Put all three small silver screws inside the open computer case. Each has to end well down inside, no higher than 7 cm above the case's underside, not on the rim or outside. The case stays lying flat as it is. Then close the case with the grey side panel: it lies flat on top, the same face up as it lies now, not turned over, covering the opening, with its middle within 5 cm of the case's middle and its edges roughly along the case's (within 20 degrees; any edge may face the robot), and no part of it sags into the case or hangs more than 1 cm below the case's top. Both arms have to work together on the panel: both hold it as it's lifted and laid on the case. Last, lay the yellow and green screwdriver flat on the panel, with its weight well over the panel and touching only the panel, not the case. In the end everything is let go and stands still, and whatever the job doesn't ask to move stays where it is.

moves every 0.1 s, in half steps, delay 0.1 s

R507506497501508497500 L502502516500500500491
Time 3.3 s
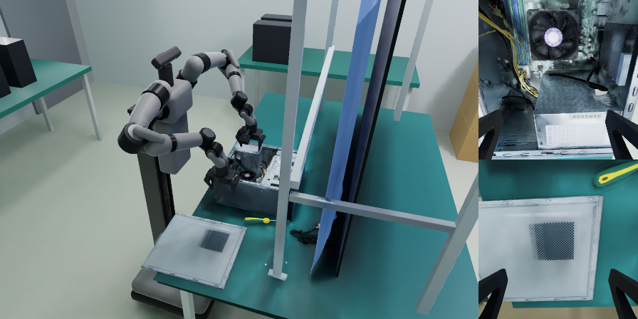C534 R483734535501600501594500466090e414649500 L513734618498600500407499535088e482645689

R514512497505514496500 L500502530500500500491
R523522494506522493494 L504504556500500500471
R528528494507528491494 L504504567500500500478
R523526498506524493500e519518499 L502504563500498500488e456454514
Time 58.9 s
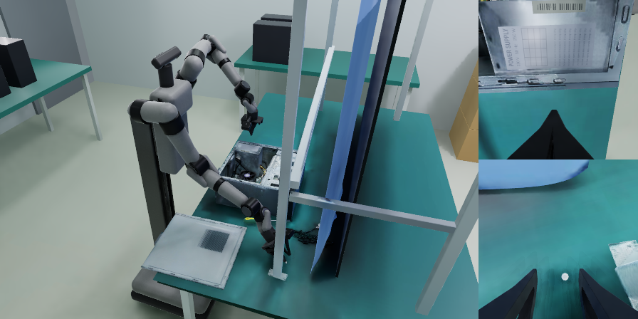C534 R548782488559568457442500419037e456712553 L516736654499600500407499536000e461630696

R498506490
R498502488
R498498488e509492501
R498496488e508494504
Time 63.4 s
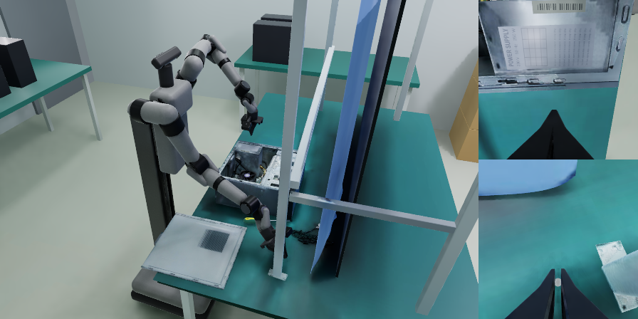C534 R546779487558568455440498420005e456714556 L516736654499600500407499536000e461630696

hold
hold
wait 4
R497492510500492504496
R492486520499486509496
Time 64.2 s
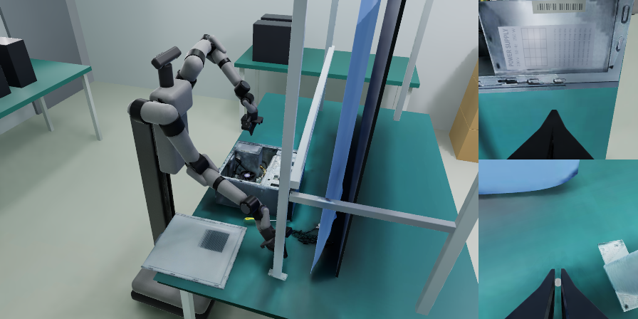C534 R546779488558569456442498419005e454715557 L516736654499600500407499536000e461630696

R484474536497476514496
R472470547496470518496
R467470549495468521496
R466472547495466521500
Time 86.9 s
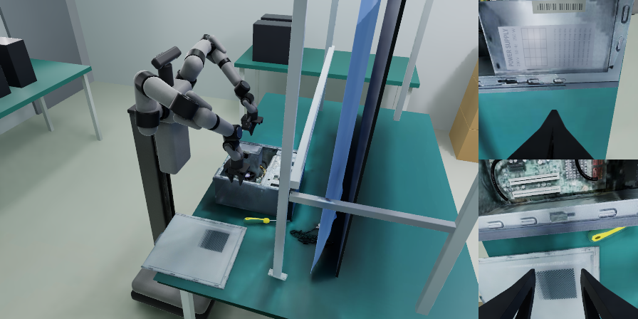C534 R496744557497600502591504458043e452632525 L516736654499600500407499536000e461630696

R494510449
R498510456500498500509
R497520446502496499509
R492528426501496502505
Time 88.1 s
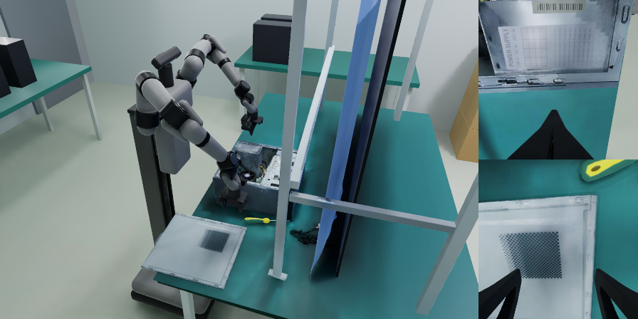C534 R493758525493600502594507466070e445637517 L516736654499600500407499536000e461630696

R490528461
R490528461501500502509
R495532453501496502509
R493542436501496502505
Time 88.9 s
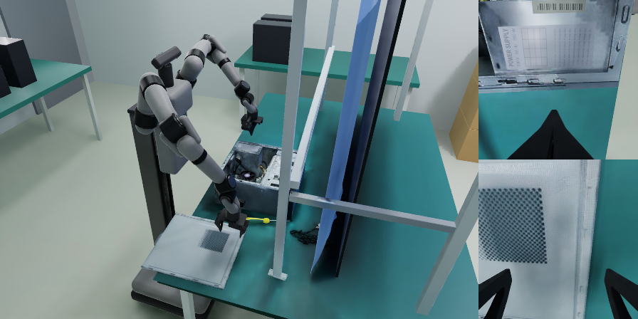C534 R491771504490599502595510469087e445648513 L516736654499600500407499536000e461630696

R493528469
R498528484
R502530493
R501530491501498502500
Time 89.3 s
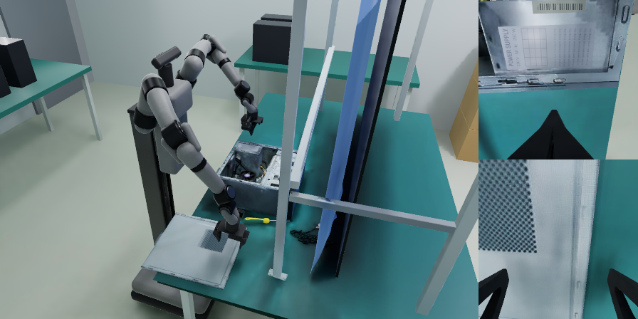C534 R490777499489599502595511470088e446654513 L516736654499600500407499536000e461630696

R498524494
R504512499
R504510500
R504512500
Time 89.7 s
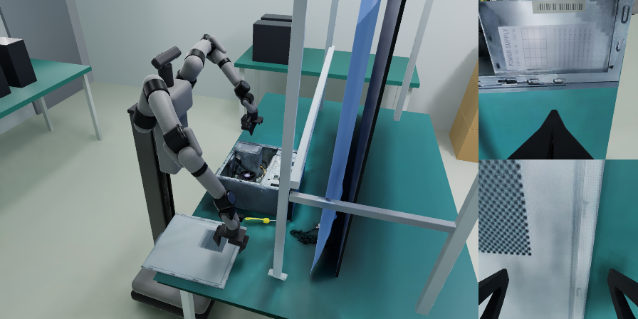C534 R489780498488599502595512470088e447657513 L516736654499600500407499536000e461630696

R503514503
R502512506
R503510503
R505510502
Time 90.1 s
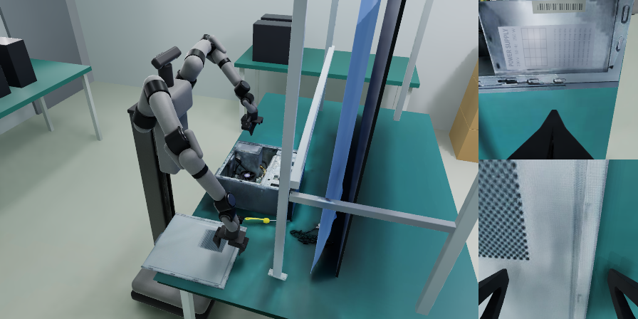C534 R489782498487599502595513470088e448659514 L516736654499600500407499536000e461630696

R507510502
R505506502
R505502502
R506500500
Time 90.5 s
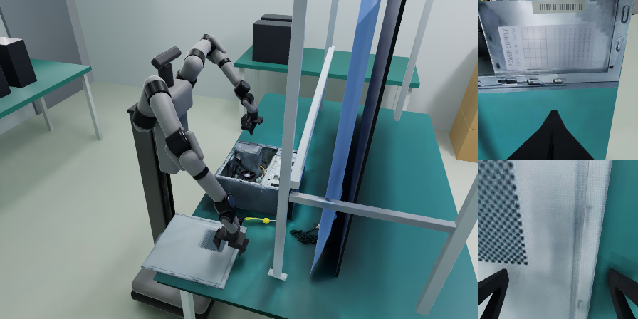C534 R489784498487599503595513470088e448660514 L516736654499600500407499536000e461630696

R506500500
R507500502
R505500502
R505500502
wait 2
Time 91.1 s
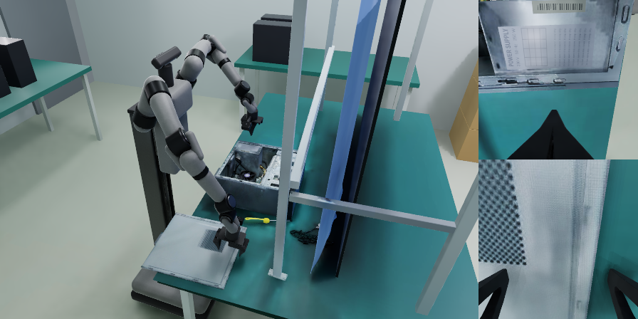C534 R489784498488599503595513470088e448660514 L516736654499600500407499536000e461630696

hold
hold
hold
R498504501
R498512501
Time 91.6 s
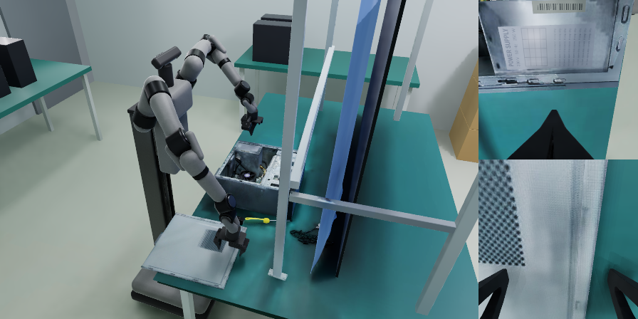C534 R490784498488599503595512470088e448661514 L516736654499600500407499536000e461630696

R496518500
R494520500
R493516503
R492522501e501516502
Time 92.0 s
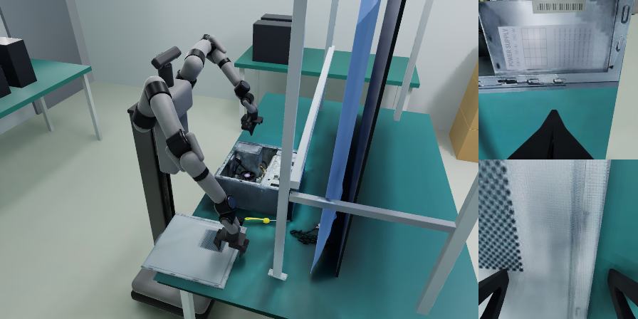C534 R490786498489599503595511471087e448662514 L516736654499600500407499536000e461630696

R479522506
R473512508
R461512510
R450510514
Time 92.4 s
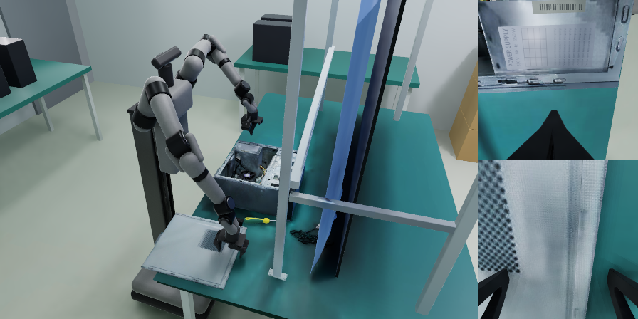C534 R489786499492600502595508471088e447661513 L516736654499600500407499536000e461630696

R444510516502500506500
R441512513502502506500
R437514513501502508500
R433514514501502508500
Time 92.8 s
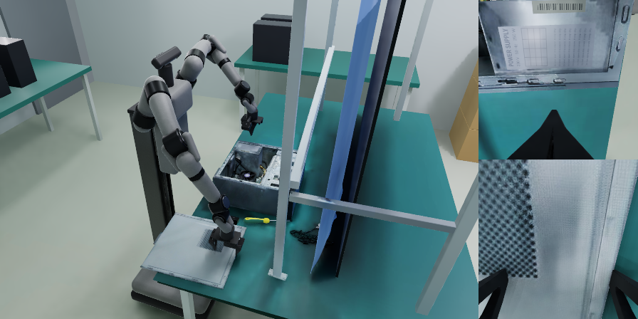C534 R484786501494600502596507472089e445659512 L516736654499600500407499536000e461630696

R428514514502502510500
R426516515502502510500
R425516515502502510500
R408518517500504513500e468500482
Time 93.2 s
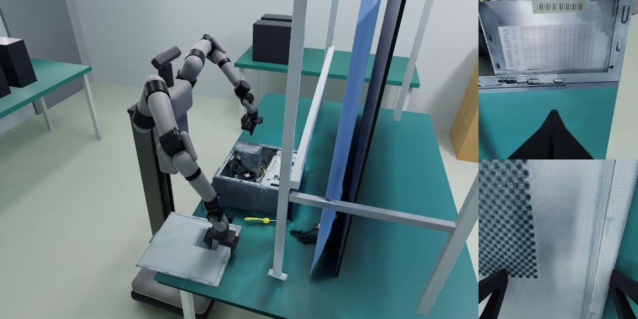C534 R478786503494600502596506472089e442658510 L516736654499600500407499536000e461630696

R413518518502504512500e468504482
R430516511502502512500
R443512508502502512500
R430520511503502514500e484506491
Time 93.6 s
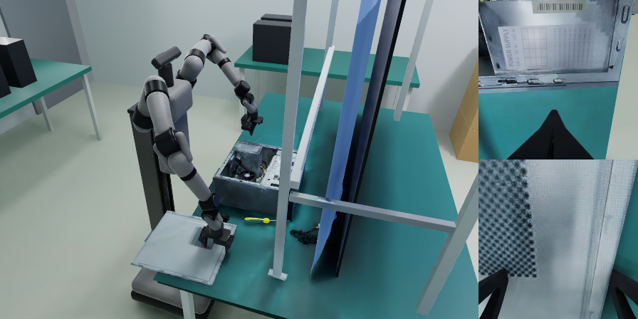C534 R474786504494600502596506472089e440657509 L516736654499600500407499536000e461630696

R467508504502502512500
R497498493500502511500
R498496494502502510500
R503482490500502506500
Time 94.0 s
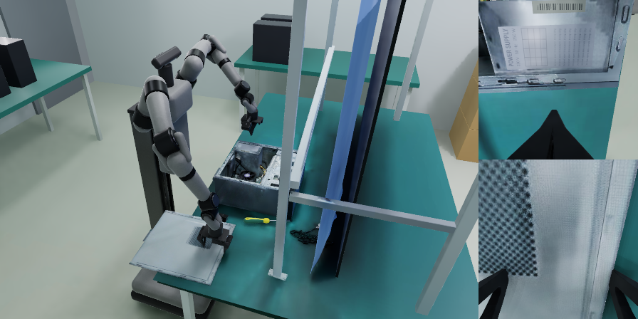C534 R473786504490599503595510471088e439656509 L516736654499600500407499536000e461630696

R508468488
R507456491
R499452496
R487472494
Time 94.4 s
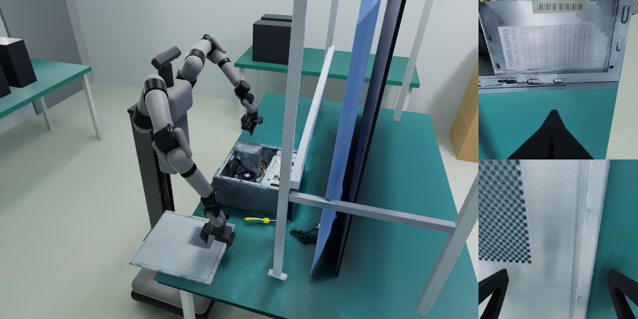C534 R476778504491599504596510472088e439653509 L516736654499600500407499536000e461630696

R488492492
R489504493
R487508494
R500500500500500500500
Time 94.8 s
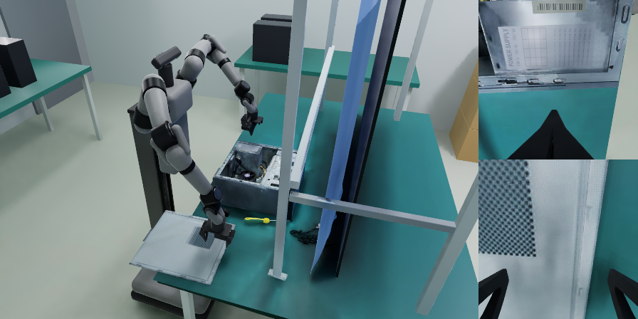C534 R475778504490599504595511472088e438651509 L516736654499600500407499536000e461630696

R500500500
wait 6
L495500481497494503514
L490500463492486507506
L481502439489482511507
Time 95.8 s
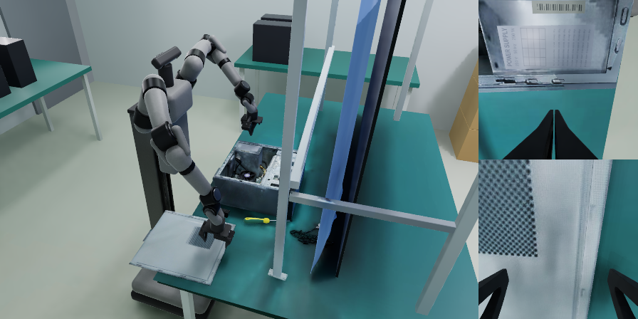C534 R475778504490599504595511472088e438651509 L515736652495600499405496530008e462631696

L481500422487480511500
L481500426487484511500
L480502429488482513505
L478502429488478513505
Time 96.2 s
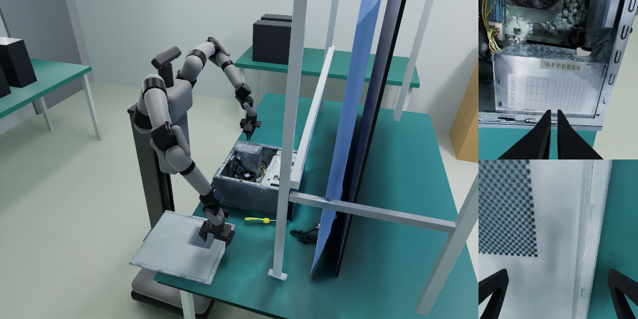C534 R475778504490599504595511472088e438651509 L511736637488599488402489514008e469635694

L478502429488482513500
R492500496503506501500 L475502428488482513505
R485500495503510503500 L473502429486480514500
R481500494506512504500 L474502435488482513500e531514480
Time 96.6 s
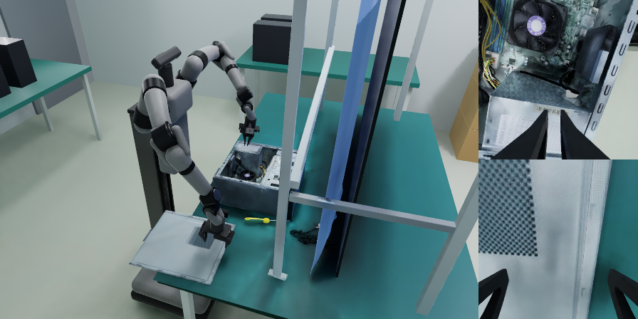C534 R474778503490599505594511469088e436651508 L506736623481595477402481502013e475639692

R470500494508518505500e474504486 L470502436488482513500e528514479
R460500489511524507500e468502484 L476500434489478511500
R452500486510524509500 L481498439489480511500
R451502488511524511495 L469504441492484512508
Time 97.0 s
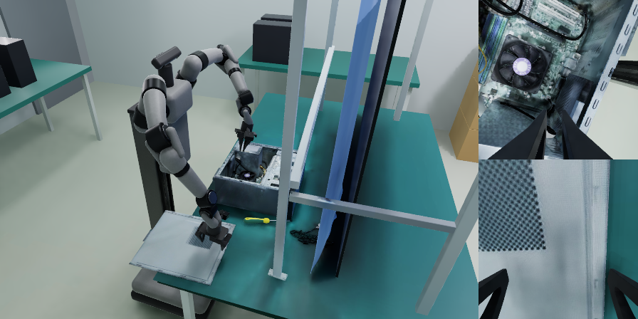C534 R469778501489599511589515458088e433651506 L501736612478592467404473491013e480642689

R458500490512524508495 L465506440492482514508
R458500486511526507494 L462504433490484512505
R458500486511526507494 L459504436492486512505
R459500487514524508494 L457504437492486514505
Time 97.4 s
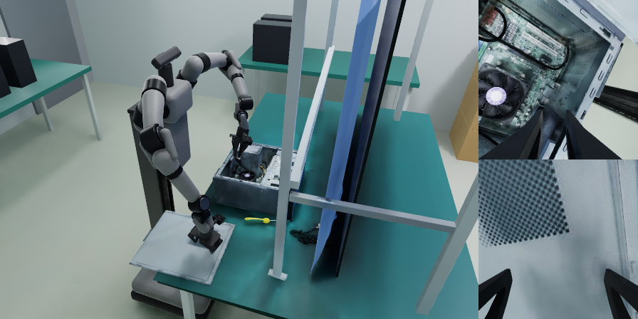C534 R462778498487597520580522445078e429651505 L494737600475588459408465481022e485648686

R460500489514524508500 L456502433490486514500
R472500493508516505500 L471502455493490509500e516514481
R470500494508516505495 L469504458494490507500e516512479
R470498494510520505495 L465502451494488507500
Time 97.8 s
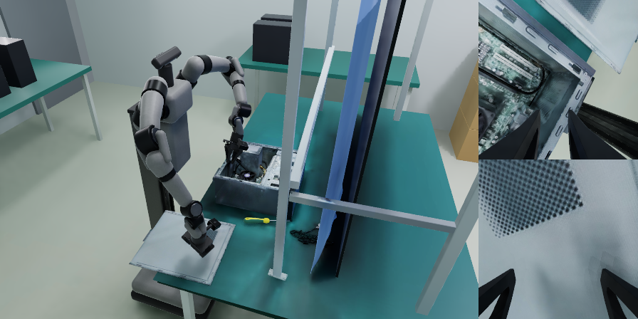C534 R456778496487595528571528436071e425652503 L486737589472583452413457475024e489655682

R461498487511524507500 L455500438491486510500
R469500490508516505500 L462500456495492508500
R472500493508516505496 L458504462495492510508
R471498496510520505500 L456502450493488511508e515520471
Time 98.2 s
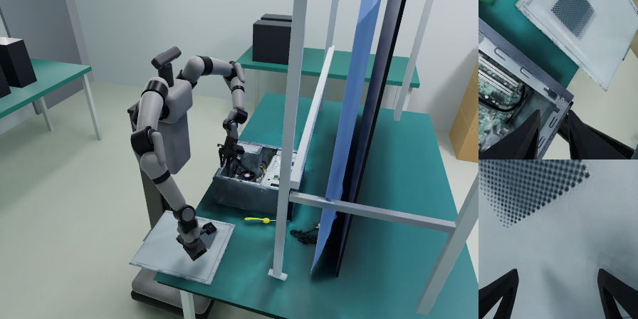C534 R450778494488593534562534429067e422652503 L480738579472579446418451469029e492660677

R464498490511524507500 L440504441490486514505e518522463
R469498490508518505500 L464500460494492507500
R472498493508516504495 L476498460495490504505
R473498495512520504495 L463502452495488508505
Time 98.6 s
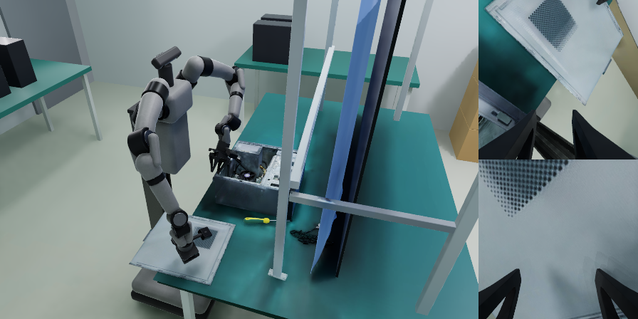C534 R445778492490591539552538424063e419653502 L473738572472576441423446466033e494664672

R462498491513524506500 L444502442492486514500e520520450
R471498490508516505500 L456504463495492510500e518494457
R472498493508516504500 L470506464493492505505
R474498493510520503500 L470510454490484508505
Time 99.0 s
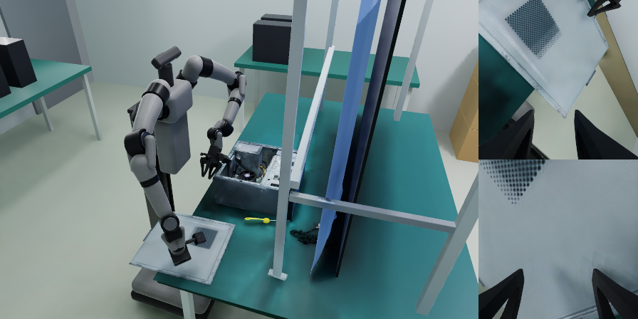C534 R439778490493589545541544420060e417654501 L465738562473570434430439463037e497667664

R464498490513524506500 L440520454492484514500e518510434
R469498490508516505500 L460508466495492508500e515496443
R472498493508516504495 L470516471498490507500
R473498495512522504495 L464534473502484510500
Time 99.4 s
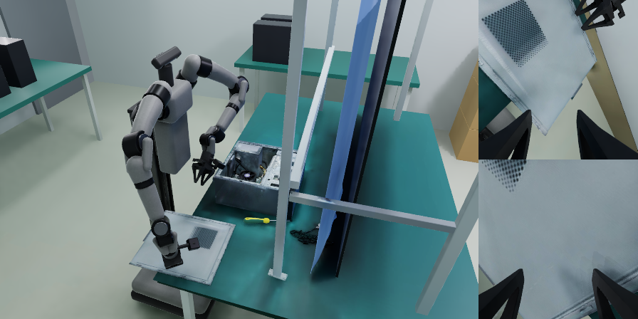C534 R434778488496586550530549418058e415656501 L456742555474565429439432459039e499670655

R462498491513526506494 L445550478504482516500
R456498484511524507494 L444548482504484516506
R460498489511524507494 L456560495508482516506e490548457
R464500490513524506500 L456566503510482515500
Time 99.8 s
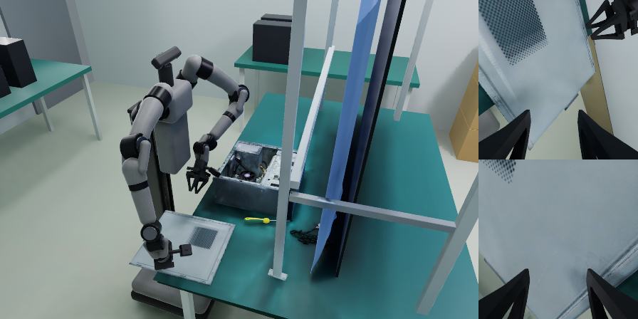C534 R427777485502583556514556418048e413658501 L447753553477566429453428449044e499677646

R474500495510516503500 L470540499504490511500
R474502495508516504500 L468540501504490511500
R474502495510520505500 L469556507507486512500e484540480
R469502492511522507500 L462566512507484514500e478548481
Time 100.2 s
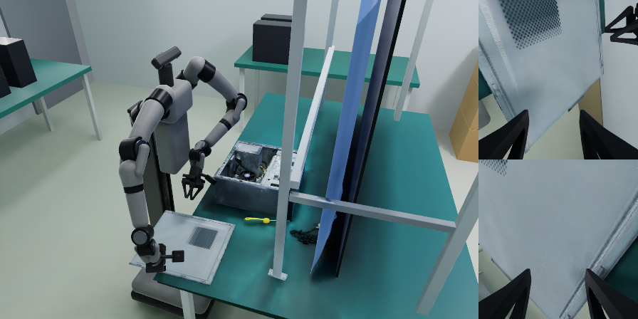C534 R422778483508579560503560420048e412661500 L442763554479568429464427442044e496685643

R473502497508516505500 L470540505503490509500
R478506499510518505500 L482532498503490509500
R481506494510520505500 L485536501503490509500
R474506495508518505500 L488538502503490507500
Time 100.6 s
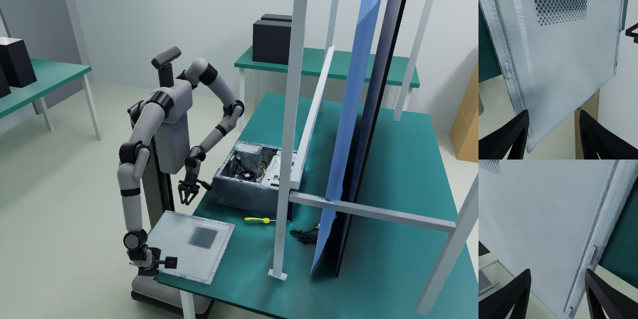C534 R417778480513577562491563423048e412664500 L437772556479569431472428437044e493692642

R482508504510514503500 L490528502502492506500
R493506505507510502500 L493516498501494504500
R494504502505508502500 L497514497501496504500
R497500503504508500500 L500514496500496504500
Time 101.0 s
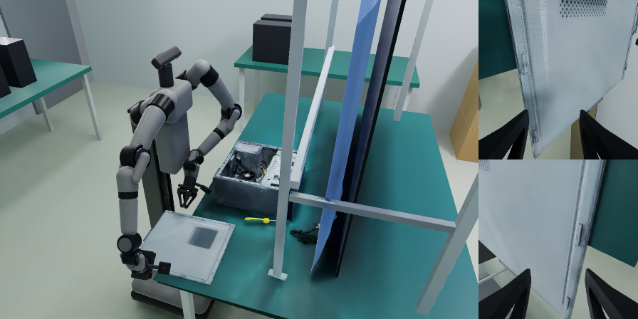C534 R414780480516576564484566426048e412668501 L436777557480569431477428435044e490696642

R497500503504508500500 L501514497
R497500503505506502500 L498512501501498504500
R496500501505506502500 L498512501
R499500503504504500500 L499510498501496504500
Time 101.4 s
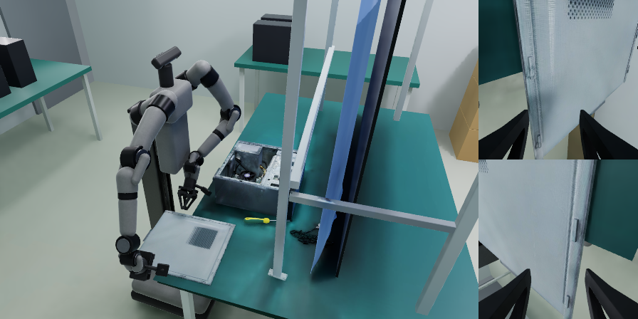C534 R413780480517575564481566427048e412669501 L436779557480569431479428434044e489698643

R500502504506504500500 L498512501e490514508
R501502502504504500500 L497508499
R501500504 L499506503
R502500506 L499504503
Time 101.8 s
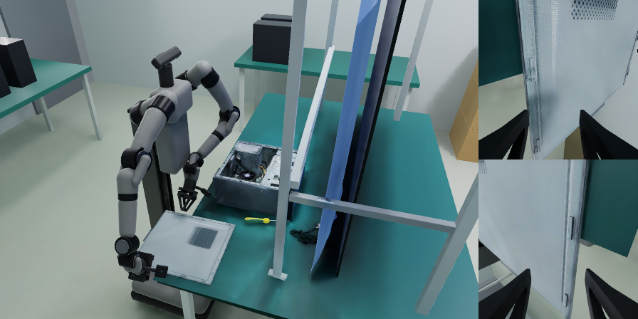C534 R413780479517574565480567428048e412670501 L436780556480569430481428434044e488699643

R501498504
R501498504
hold
hold
